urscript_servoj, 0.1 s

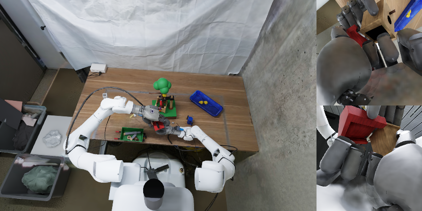R joints -30 -39 -56 -80 110 -49 50, 401 44 275, 13 35 93, 32 -90 29, 38, tips -32 -143 236, -30 -191 237, -7 -141 131, 15 -145 126, 32 -145 125. L joints 25 57 29 -119 14 -50 -41, 352 29 268, 6 -24 -97, 33 -91 25, 59, tips -54 127 240, -54 198 240, -17 134 146, 1 139 144, 16 149 121. Camera -128 5 1299, 51 3 -86, 8 -100 2
servoj([-0.5279, -0.6866, -0.9818, -1.3936, 1.9236, -0.8504, 0.8688]) # right
rq_move(154) # right
set_thumb([-0.032, -0.143, 0.236]) # right
set_index([-0.030, -0.191, 0.237]) # right
set_middle([-0.007, -0.141, 0.131]) # right
set_ring([0.015, -0.145, 0.126]) # right
set_little([0.032, -0.145, 0.125]) # right
servoj([0.4398, 0.9895, 0.5079, -2.0709, 0.2473, -0.8649, -0.7153]) # left
rq_move(97) # left
set_thumb([-0.054, 0.127, 0.240]) # left
set_index([-0.054, 0.198, 0.240]) # left
set_middle([-0.017, 0.134, 0.146]) # left
set_ring([0.001, 0.139, 0.144]) # left
set_little([0.016, 0.149, 0.121]) # left

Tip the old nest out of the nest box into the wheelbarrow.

servoj([-0.5280, -0.6870, -0.9815, -1.3936, 1.9246, -0.8508, 0.8683]) # right
rq_move(255) # right
set_thumb([-0.032, -0.142, 0.236]) # right
set_index([-0.029, -0.191, 0.237]) # right
set_little([0.032, -0.144, 0.125]) # right
servoj([0.4177, 0.9819, 0.5172, -2.0438, 0.2370, -0.8807, -0.7215]) # left
rq_move(214) # left
